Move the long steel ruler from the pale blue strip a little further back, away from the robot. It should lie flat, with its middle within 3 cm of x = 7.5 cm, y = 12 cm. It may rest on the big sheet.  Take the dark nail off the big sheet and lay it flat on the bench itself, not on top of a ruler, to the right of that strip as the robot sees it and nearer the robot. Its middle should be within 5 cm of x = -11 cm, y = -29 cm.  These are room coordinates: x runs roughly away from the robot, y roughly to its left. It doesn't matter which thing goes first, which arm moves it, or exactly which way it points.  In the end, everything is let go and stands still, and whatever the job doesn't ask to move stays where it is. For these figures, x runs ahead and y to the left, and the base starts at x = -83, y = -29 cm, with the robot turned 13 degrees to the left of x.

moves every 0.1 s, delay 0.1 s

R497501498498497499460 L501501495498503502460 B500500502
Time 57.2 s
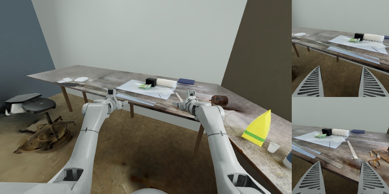C527 R563613440501541591600501499119e550595283 L447612443502542591600499498119e433594286 E500527

R495501495497494499460 L502501490497506504460
R491499492495491498460 L502502484494511507460
R489500490493488497460 L502505478492514509474
R490499489492487496465 L499503477492514510483
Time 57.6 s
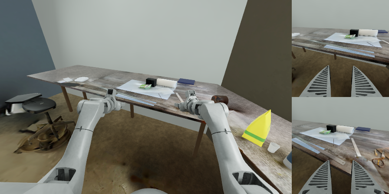C527 R558615437490548587599499511041e556594285 L449614436511550586598507484051e425591286 E500527

R493499489492488496489 L499502477492514510500
R492498490493488496500 L498501477492514511500
R492499490493488495500 L498501477492514511500
R493501489492490495500 L498501478492514510500
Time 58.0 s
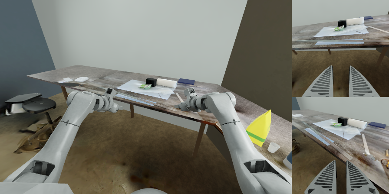C527 R553616431478559578595496530029e567591290 L451615426521561576591517462048e410581288 E500527

R494500490492491495500 L497501478493514510500
R493499490493491495500 L496500478493514510500
R494499490493491495500 L497500478492515510500
R493500490493492496500 L496499479492514511500
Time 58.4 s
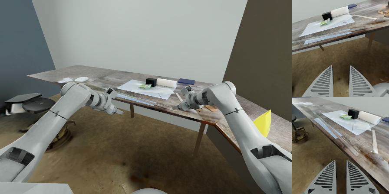C527 R548617426472569567590494544029e575585296 L452618416527573563577523440048e399568291 E500527

R494499491493493495500 L495497481493514511500
R492499490493494495500 L497496481494514510500
R493497491493495495500 L497495482494514509500
R500497493493498494500e535457521 L499495481493515509500
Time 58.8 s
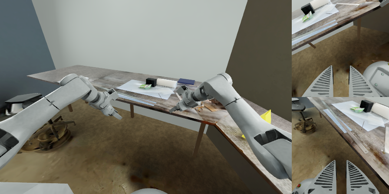C527 R541620420468577556584495554029e583576303 L453620405528584547559524423048e393553295 E500527

R503495493493499493500e527456522 L497494483494514510500
R503493494493499493500e518457522 L496492485495514510500
R502488499495500494500 L499493484494514510500
R497489499495500495500 L499494485494514510500e502464514
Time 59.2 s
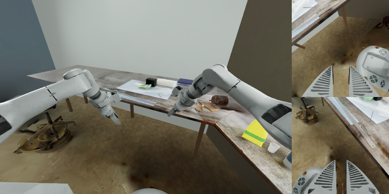C527 R539621415474585545582495557029e590562310 L453621395524592531537521409048e392540300 E500527

R494493496494500496500 L501493485494515509500e504464513
R493493496494501496500 L500489486495515509500
R491494494494501496500 L501491485495515509500
R490493494494502496500 L503495483494515509500
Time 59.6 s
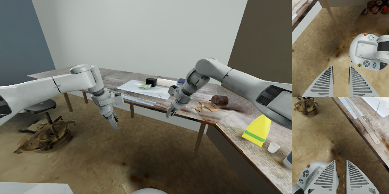C527 R535622410479591535582497558029e588551316 L454621386516597516514514402048e394529305 E500527

R491493495494502496500 L503497485494514509500e512470514
R495493500497501498500 L502493494498509505500
R495493500498501499500 L503489499499507503500
R494499495496501498500 L502498491497507504500e510479508
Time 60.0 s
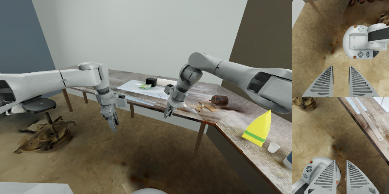C527 R532622407482594529583499556029e583544321 L454622380508599507498507400048e398521309 E500527

R495498497497501498500 L504496492497507504500
R496496499498501499500 L503492499499506503500
R498498498 L502498497498505503500
R497498498498501499500e498485504 L502499496498505503500e509484505
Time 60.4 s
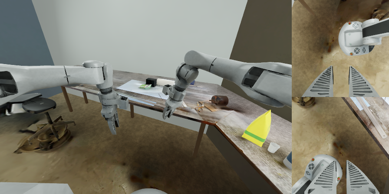C527 R531622406484595525583499555029e580540322 L454622377504600503491503400048e401516311 E500527

R498500497497501499500e497483504 L503498495498505502500
R496491505 L503495498499504502500
R495494502499501500500 L502499495498504502500
R498499500 L501499498e506488502
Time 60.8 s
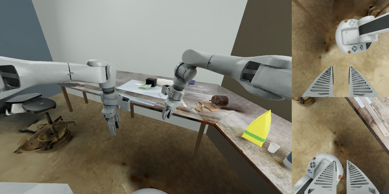C527 R530622405486596522584500554029e579536324 L455622375500600499484499401048e403511313 E500527

Re500493501 Le503490501
Re503494500 L501496504
R499495504
R498497502
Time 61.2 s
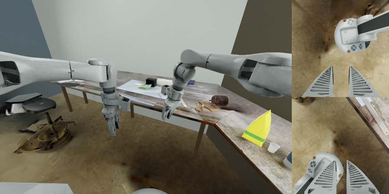C527 R530622404486597521584500554029e578535324 L455621374500600499483499401048e405509314 E500527

R499498501
hold
hold
hold
hold
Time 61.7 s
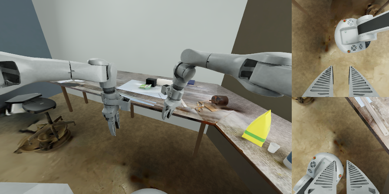C527 R530622405486597521584500554029e578535324 L455621374500600499483499401048e404509314 E500527

B504502499
B509504497
B514506495
B517508494
B519509493
B520509493
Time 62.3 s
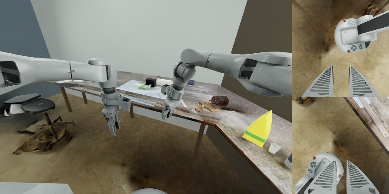C527 R529621405486597521584500554029e578535324 L455621374500600499483499401048e405509314 E500527

B520509494
B520509494
B520509494
B520510493
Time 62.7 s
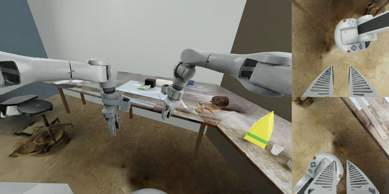C527 R530621405486597521584500554029e578535324 L455621374500600499483499401048e405509314 E500527

B520510493
B520510493
B520510493
B520509494
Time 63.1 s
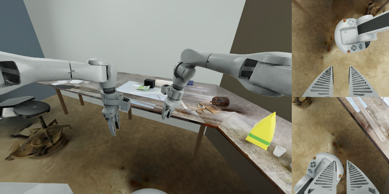C527 R530621405486597521584500554029e578535324 L455621374500600499483499401048e405509314 E500527

B520509494
B520509494
B520509493
B520510493
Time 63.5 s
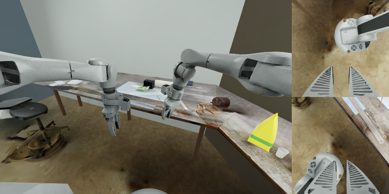C527 R530621405486597521584500554029e578535324 L455621374500600499483499401048e405509314 E500527

B520510493
B520510493
B520510494
B520509494
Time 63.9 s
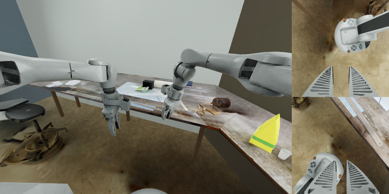C527 R530621405486597521584500554029e578535324 L455621374500600499483499401048e405509314 E500527

B520509494
B520509493
B520510493
B519510493
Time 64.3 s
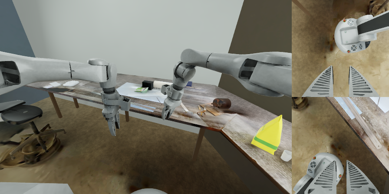C527 R530621405486597521584500554029e578535324 L455621374500600499483499401048e405509313 E500527

B519510494
B519510494
B520509494
B520509493
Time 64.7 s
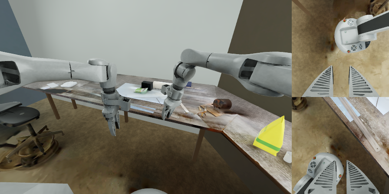C527 R530621405486597521584500554029e578535324 L455621374500600499483499401048e405509314 E500527

B520509493
B520510493
B520510493
B520510494
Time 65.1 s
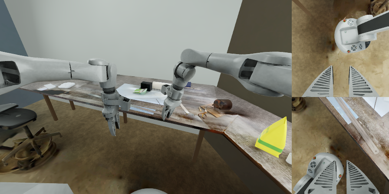C527 R530621405486597521584500554029e578535324 L455621374500600499483499401048e405509314 E500527

B520510494
B520510494
B520509493
B520509493
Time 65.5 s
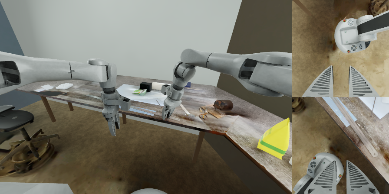C527 R530621405486597521584500554029e578535324 L455621374500600499483499401048e405509314 E500527

B520509493
B520510493
B520510494
B519510494
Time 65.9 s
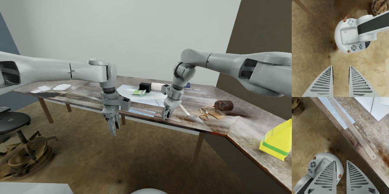C527 R530621405486597521584500554030e578535324 L455621374500600499483499401048e405509314 E500527

B519510494
B519510493
B520509493
B520509493
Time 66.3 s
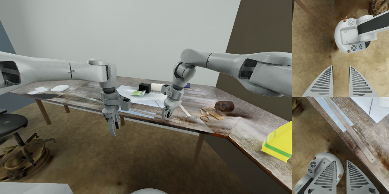C527 R530621405486597521584500554030e578535324 L455621374500600499483499401048e405509314 E500527

B520509494
B520510494
B520510493
B520510493
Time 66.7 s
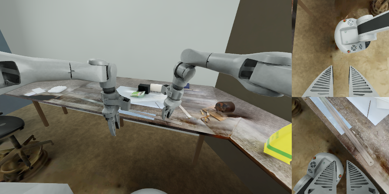C527 R530621405486597521584500554030e578535324 L455621374500600499483499401048e405509314 E500527

B520510493
B520510494
B519510494
B519510494
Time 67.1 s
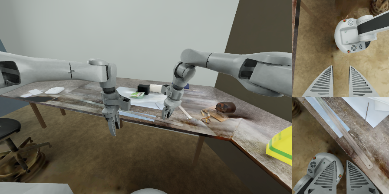C527 R530621405486597521584500554030e578535324 L455621374500600499483499401048e405509314 E500527

B519509493
B520509493
B520509493
B520510494
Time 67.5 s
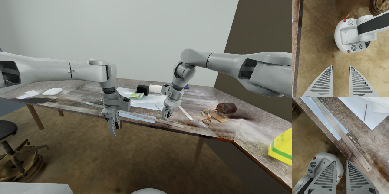C527 R530621405486597521584500554030e578535324 L455621374500600499483499401048e405509314 E500527

B520510493
B520510493
B520510493
B520510494
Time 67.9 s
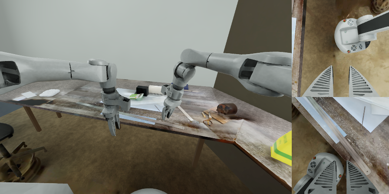C527 R530621405486597521584500554030e578535324 L455621374500600499483499401048e405509314 E500527

B519510494
B519510494
B519510493
B519509493
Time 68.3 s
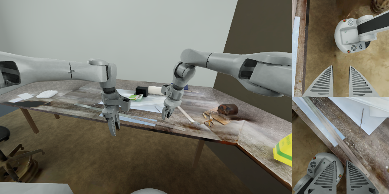C527 R530621405486597521584500554030e578535324 L455621374500600499483499401048e405509314 E500527

B520509493
B520509494
B520510494
B520510494
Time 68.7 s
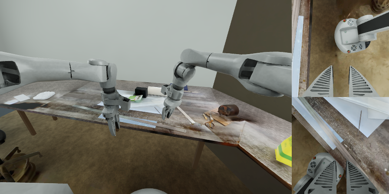C527 R530621405486597521584500554030e578535324 L455621374500600499483499401048e405509314 E500527

B520510493
B519510493
B519510493
B519510493
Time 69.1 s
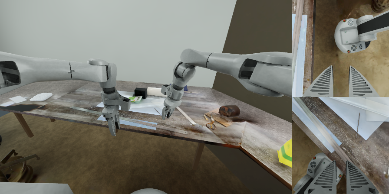C527 R530621405486597521584500554030e578535324 L455621374500600499483499401048e405509314 E500527

B519510494
B520510494
B520510494
B520510493
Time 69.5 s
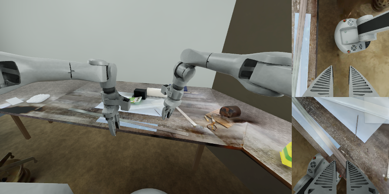C527 R530621405486597521584500554030e578535324 L455621374500600499483499401048e405509314 E500527

B520509493
B520509493
B519509494
B519510494
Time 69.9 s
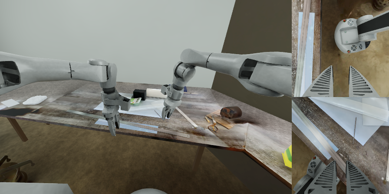C527 R530621405486597521584500554030e578535324 L455621374500600499483499401048e405509314 E500527

B519510493
B519510493
B520510493
B520510494
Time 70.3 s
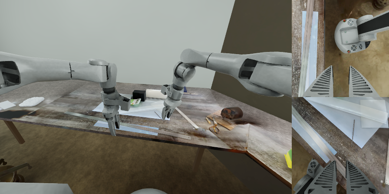C527 R530621405486597521584500554030e578535324 L455621374500600499483499401048e405509314 E500527

B520510494
B520510494
B519510493
B519510493
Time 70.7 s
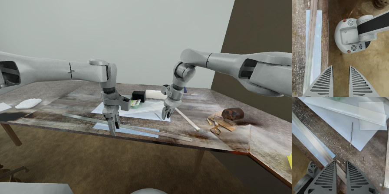C527 R530621405486597521584500554030e578535324 L455621374500600499483499401048e405509314 E500527

B519510493
B519510493
B519510494
B520510494
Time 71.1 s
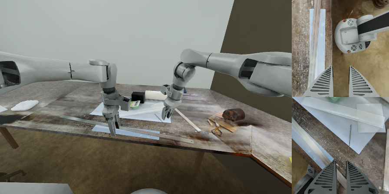C527 R530621405486597521584500554030e578535324 L455621374500600499483499401048e405509314 E500527

B520509493
B520509493
B520510493
B519510494
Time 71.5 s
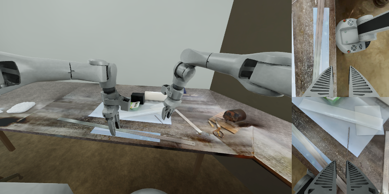C527 R530621405486597521584500554030e578535324 L455621374500600499483499401048e405509314 E500527

B519510494
B519510494
B519510493
B519510493
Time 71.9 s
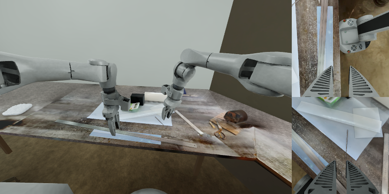C527 R530621405486597521584500554030e578535324 L455621374500600499483499401048e405509314 E500527

B519510493
B519510493
B519510493
B520510494
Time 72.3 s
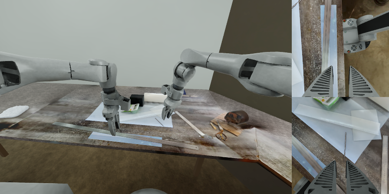C527 R530621405486597521584500554030e578535324 L455621374500600499483499401048e405509314 E500527

B520510494
B520510494
B519510493
B519510493
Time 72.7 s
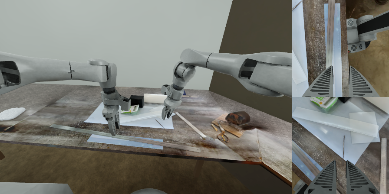C527 R530621405486597521584500554030e578535324 L455621374500600499483499401048e405509314 E500527

B519509493
B519509493
B519509494
B519510494
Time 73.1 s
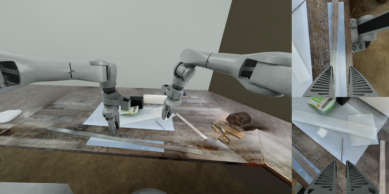C527 R530621405486597521584500554030e578535324 L455621374500600499483499401048e405509314 E500527

B520510493
B520510493
B520510493
B519510493
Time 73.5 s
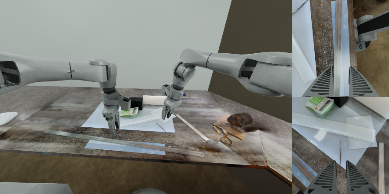C527 R530621405486597521584500554030e578535324 L455621374500600499483499401048e405509313 E500527

B519510494
B514508496
B510506497
B506504499
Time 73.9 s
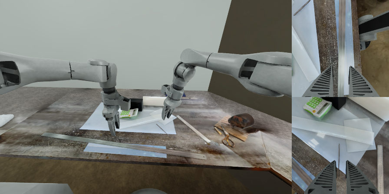C527 R530621405486597521584500554030e578535324 L455621374500600499483499401048e405509313 E500527

hold
hold
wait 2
R497515499 L497514499
R495529498501501500500 L493528498
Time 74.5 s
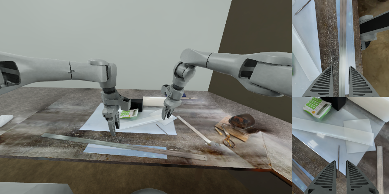C527 R529622405486597522584501554030e578535324 L455622375500600499483499401048e405510314 E500527

R496535495 L491533496
R497525494e503504498 L493522497e503498502
R499521496e502499500 L496519498e505494503
R497512503 L500511505
